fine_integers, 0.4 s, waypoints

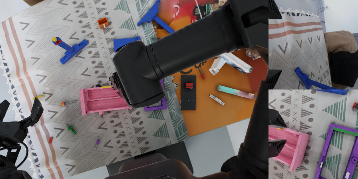R 294 -4 100, -1 24 -97, -100 -10 -2, 29. L 369 356 122, 78 -18 -60, -23 -97 -2, 108. Camera 271 -55 808, -1 -1 -100, -31 -95 1
29387,-412,10002,-21900,19811,2543,2893,36932,35558,12244,27094,-3276,13659,10780

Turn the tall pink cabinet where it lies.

26152,5660,7375,-18592,22649,2542,2996,36932,35558,12244,27094,-3276,13659,10780
